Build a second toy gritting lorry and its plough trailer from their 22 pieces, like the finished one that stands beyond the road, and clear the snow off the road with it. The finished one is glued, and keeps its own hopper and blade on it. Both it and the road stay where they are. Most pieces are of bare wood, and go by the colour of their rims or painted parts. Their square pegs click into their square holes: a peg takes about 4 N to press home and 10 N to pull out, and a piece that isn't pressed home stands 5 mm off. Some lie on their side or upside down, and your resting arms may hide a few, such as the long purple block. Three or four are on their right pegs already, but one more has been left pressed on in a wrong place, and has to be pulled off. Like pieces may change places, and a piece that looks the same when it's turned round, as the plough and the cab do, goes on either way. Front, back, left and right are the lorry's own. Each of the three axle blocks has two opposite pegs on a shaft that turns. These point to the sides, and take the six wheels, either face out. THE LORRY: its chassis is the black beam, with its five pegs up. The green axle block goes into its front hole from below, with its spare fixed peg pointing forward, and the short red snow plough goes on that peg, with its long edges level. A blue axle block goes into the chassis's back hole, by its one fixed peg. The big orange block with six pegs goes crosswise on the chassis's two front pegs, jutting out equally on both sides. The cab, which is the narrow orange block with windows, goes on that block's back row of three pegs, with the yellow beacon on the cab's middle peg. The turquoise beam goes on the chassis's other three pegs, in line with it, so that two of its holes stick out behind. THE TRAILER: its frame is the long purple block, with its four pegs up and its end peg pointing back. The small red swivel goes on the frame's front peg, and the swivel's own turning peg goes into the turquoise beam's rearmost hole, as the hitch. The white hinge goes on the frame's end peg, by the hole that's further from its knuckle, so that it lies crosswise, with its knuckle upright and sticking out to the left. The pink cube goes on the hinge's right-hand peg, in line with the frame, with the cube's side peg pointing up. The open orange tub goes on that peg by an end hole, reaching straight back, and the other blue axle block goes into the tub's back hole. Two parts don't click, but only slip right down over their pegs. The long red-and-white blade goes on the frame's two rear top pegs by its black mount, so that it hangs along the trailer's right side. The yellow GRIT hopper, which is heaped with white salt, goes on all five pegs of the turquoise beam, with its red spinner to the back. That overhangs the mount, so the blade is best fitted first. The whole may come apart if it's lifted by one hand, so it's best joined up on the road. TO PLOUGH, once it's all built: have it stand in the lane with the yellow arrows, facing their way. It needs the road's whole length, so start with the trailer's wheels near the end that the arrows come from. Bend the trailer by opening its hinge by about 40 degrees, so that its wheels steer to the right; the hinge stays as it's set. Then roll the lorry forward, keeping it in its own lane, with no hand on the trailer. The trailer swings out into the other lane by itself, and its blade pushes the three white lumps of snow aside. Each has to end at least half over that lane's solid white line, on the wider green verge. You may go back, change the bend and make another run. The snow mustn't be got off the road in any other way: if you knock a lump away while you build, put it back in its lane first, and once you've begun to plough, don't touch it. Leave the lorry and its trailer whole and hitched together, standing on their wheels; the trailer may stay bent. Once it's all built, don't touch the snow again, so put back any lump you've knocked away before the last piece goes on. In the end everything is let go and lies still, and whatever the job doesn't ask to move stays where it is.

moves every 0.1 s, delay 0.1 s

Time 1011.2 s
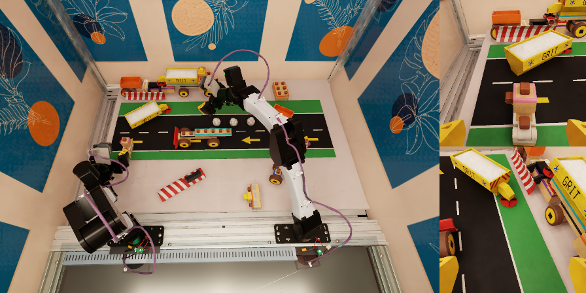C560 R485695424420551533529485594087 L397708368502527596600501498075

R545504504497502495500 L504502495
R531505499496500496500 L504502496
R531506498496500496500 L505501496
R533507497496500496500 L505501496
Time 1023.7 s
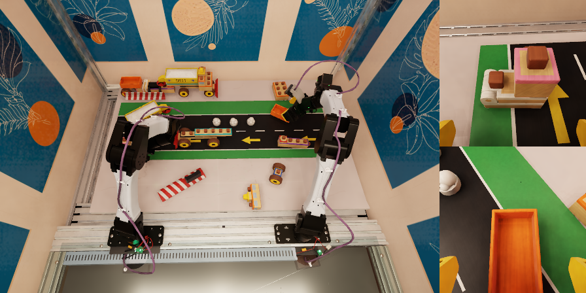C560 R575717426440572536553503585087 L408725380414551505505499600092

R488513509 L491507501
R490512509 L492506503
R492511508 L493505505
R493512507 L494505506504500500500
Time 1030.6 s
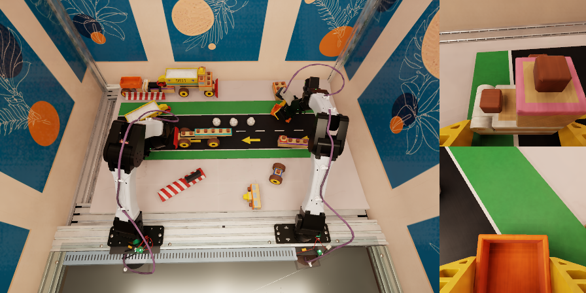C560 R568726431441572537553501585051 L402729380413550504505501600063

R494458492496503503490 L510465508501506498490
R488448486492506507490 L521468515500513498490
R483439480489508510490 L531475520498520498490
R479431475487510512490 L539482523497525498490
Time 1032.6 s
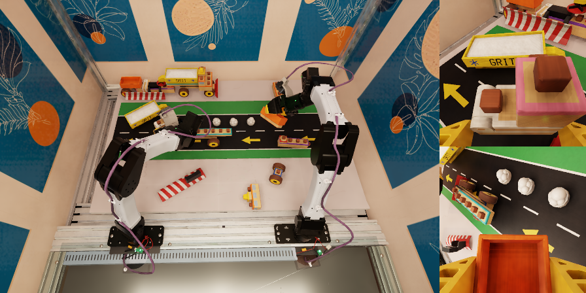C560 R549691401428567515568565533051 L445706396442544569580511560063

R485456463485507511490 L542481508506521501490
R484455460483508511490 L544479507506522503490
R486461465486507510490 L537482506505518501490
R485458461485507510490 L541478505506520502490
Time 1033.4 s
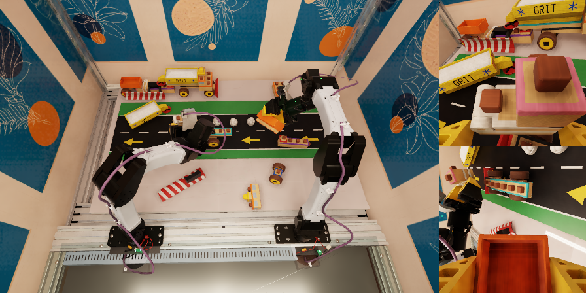C560 R542679384422563507563578500051 L466699394464535587593525528063

R481472459488505508490 L553471494510526508490
R482480466493503507490 L552469491511526509490
R485482476497502506490 L553468488512526509490
R489482486501501506490 L551469485513525509490
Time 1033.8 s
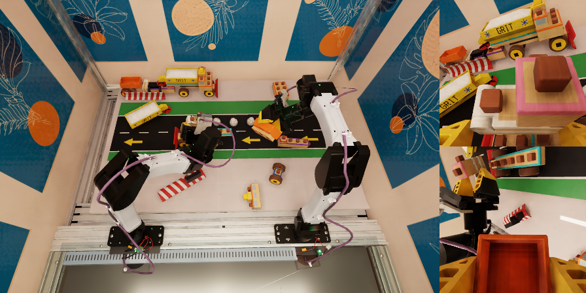C560 R537678374421562501561578486051 L479696390480527594591539509063

R492480491503501506490 L550469483514524509490
R494479493504501506490 L548469481514524510490
R495478493504500506490 L547470479515524510490
R495477493505500506490 L545471476515523511490
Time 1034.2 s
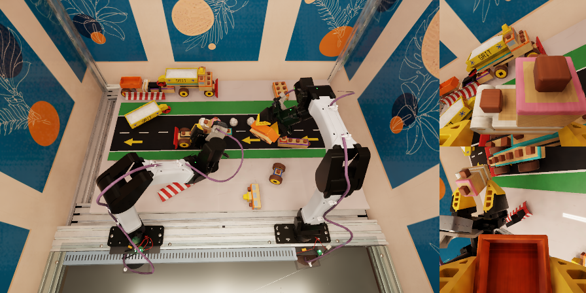C560 R536679373421561501561578485051 L491693383495518598584555494063

R495477492505499505490 L544473474516523511490
R495477492505499505490 L542474471516522511490
R495477492504499505490 L540476469517521512490
R496478492504499505490 L537479469517520511490
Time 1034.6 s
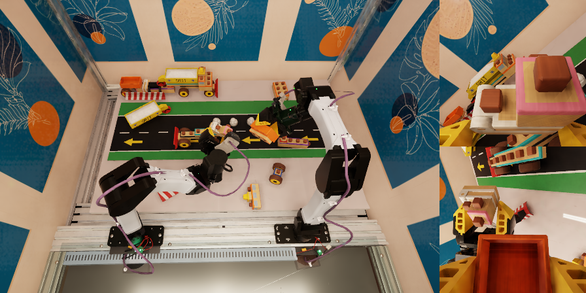C560 R536679373421561502560578485051 L501689374509509599571569488063

R496477493504499505490 L533481471516518510490
R496477493504499505490 L527485476514516508490
R496477493505499505490 L524486479513514506490
R496477493505499505490 L521487482512513504490
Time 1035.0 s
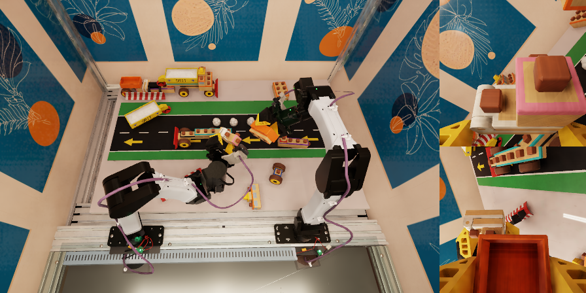C560 R536679373421561502560578485051 L506686367518501598559580488063

R496478493505499505490 L521489484510513502490
R497477493504499505490 L519490485509512501490
R497477493505499505490 L518490491507511499490
R496478493504499505490 L518491495506510497490
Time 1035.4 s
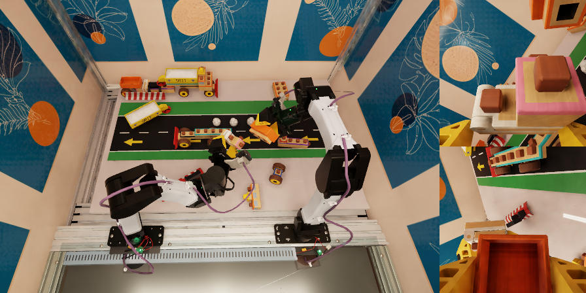C560 R536679373421561502560578485051 L509684364522497597554584490063

R496477493505499505490 L519491498505509496490
R497477493505499505490 L518491499505509495490
R497478493504499505490 L518488499505509494490
R496478493504499505490 L518484500505509493490
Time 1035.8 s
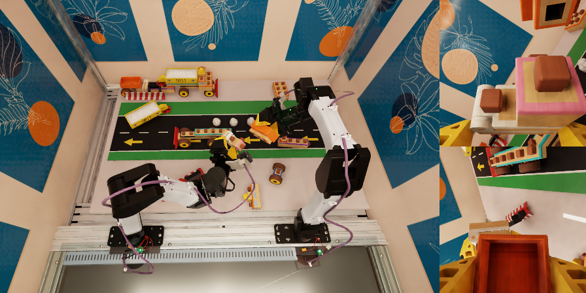C560 R536679373421561502560578485051 L509686364523498597551585490063

R496477493505499505490 L519483499505509493490
R496477493505499505490 L518484499505509493490
R497478493504499505490 L518486498505509494490
R496478493504499505490 L517487498505509494490
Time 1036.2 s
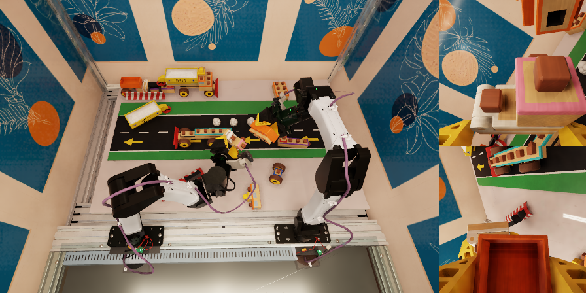C560 R536679373421561502560578485051 L510685364524497597552585490063

R496478493504499505490 L517487498505509494490
R496477493505499505490 L517487498505509494490
R496477493504499505490 L516487498505508494490
R497478493504499505490 L516487498505508493490
R497478493504499505490 L516487498505508493490
R496477493505499505490 L516486498505508493490
R496477493505499505490 L515485499505508493490
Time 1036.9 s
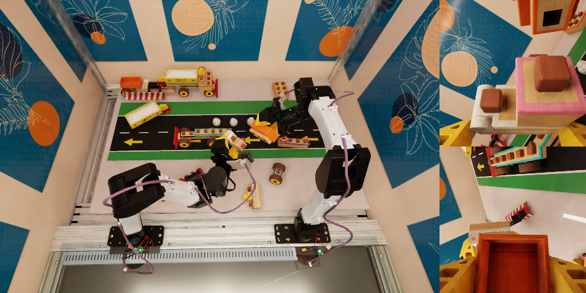C560 R536679373421561502560578485051 L510686364524498597551586490063

R496478493505499505490 L515485499505508493490
R497478493504499505490 L516485498505508493490
R496478493504499505490 L516485498505508493490
R496477493504499505490 L516485498505508493490
R496477493505499505490 L515485499505508493490
R496478493505499505490 L515485498505508493490
R497477493504499505490 L514486498505508493490
R497477493504499505490 L512486498504507493490
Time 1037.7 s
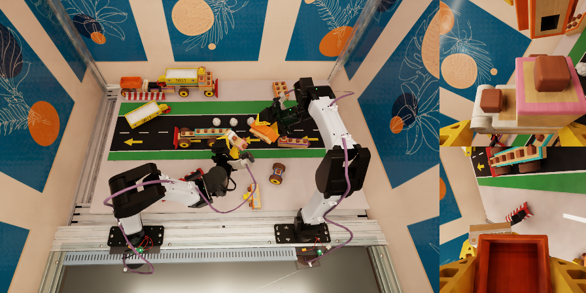C560 R536679373421561502560578485051 L511685364525497597550586489063

R496478492504499505490 L512487498504507492490
R496477493505499505490 L511487498504507493490
R496477493505499505490 L511487498504506493490
R496478493504499505490 L511487498504506493490
R497478492504499505490 L511487498504506493490
R497478492504499505490 L511487498504506493490
R496478493504499505490 L511487499504506493490
R496477493505499505490 L510487499504506493490
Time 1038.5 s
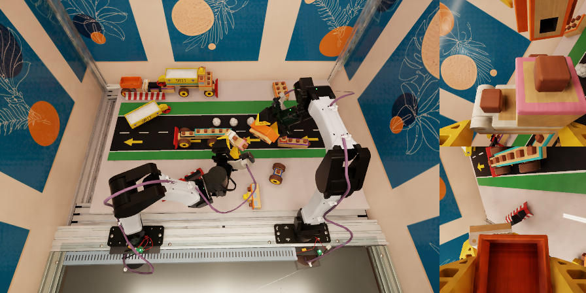C560 R536679373421561502560578485051 L512685364526497596551585489063

R496477493505499505490 L509487499504505493490
R496478492504499505490 L507488498504505494490
R497478492504499505490 L507489498504504494490
R497478493504499505490 L507489498503504494490
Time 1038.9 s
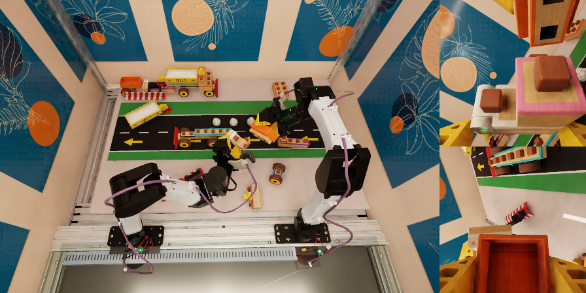C560 R536679373421561502560578485051 L513685364527496596552585489063

R496478492504499505490 L507490498503504494490
R495482495504498507490 L506490499503504494490
R493485496503497509490 L506490499503504495490
R492487497503496510490 L506490499503504495490
R493490498502495511490 L506490499503504495490
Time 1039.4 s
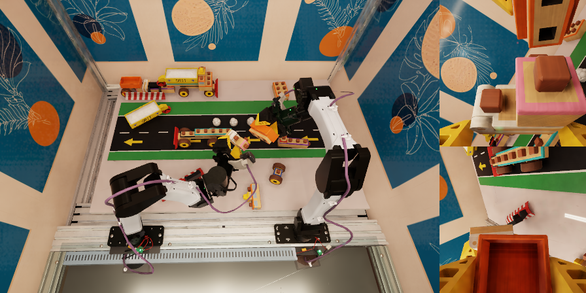C560 R535678373420559501559580485051 L513685364527496596552585489063

R493493500502495510490 L506490498503504495490
R493496501501496510490 L507490498503504495490
R493495498501497508490 L506491499503504495490
R493493495502498507490 L505491499503503495490
